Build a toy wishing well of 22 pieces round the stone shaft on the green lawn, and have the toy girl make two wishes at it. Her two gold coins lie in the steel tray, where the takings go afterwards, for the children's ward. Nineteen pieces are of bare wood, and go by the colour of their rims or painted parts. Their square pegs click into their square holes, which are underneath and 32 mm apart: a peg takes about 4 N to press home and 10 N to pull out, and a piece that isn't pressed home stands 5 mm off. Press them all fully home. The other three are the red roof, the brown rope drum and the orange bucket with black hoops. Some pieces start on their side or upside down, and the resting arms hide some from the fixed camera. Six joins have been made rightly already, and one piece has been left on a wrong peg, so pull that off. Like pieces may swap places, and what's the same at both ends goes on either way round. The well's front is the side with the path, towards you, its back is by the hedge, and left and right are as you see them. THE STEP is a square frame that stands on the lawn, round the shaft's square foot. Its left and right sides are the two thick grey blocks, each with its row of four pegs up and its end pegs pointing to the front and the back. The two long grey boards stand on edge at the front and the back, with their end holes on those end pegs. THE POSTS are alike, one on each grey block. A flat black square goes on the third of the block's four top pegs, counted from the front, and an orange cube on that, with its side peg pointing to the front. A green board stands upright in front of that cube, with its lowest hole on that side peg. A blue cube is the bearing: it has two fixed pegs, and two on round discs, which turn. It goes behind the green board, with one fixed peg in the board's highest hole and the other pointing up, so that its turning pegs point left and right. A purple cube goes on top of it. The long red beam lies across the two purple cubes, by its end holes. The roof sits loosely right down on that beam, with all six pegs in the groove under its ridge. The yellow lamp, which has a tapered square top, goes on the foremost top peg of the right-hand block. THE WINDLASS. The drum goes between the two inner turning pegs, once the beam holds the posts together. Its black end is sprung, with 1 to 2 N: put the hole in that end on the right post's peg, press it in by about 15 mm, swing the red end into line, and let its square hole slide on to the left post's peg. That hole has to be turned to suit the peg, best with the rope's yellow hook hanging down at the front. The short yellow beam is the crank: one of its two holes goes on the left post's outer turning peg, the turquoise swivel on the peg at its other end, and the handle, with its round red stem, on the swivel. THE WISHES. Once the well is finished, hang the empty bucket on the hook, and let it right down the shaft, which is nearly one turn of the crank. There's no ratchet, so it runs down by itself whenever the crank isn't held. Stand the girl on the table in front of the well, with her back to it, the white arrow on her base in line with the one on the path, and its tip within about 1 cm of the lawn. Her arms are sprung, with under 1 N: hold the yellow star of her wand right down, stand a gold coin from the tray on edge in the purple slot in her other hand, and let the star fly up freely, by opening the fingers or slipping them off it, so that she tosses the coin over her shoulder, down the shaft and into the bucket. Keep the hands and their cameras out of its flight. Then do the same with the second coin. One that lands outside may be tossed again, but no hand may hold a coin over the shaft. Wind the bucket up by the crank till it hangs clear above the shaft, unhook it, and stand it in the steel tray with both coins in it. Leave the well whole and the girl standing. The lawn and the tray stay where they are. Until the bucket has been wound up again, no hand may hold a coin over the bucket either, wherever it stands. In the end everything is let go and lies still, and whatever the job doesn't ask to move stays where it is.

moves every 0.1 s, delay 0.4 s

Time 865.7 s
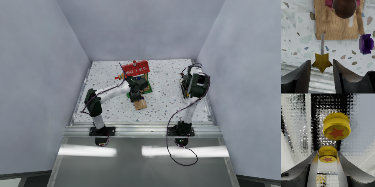C559 R599735386501600491598500517025 L486706356492596525597501526028

R500500498
hold
hold
hold
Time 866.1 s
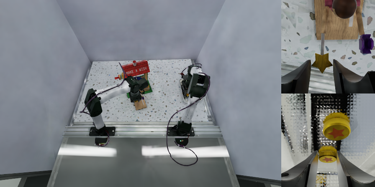C559 R599735386501600491598500517025 L486706356492596525597501526029

hold
hold
hold
R497486498499499501500 L502502500505499500500
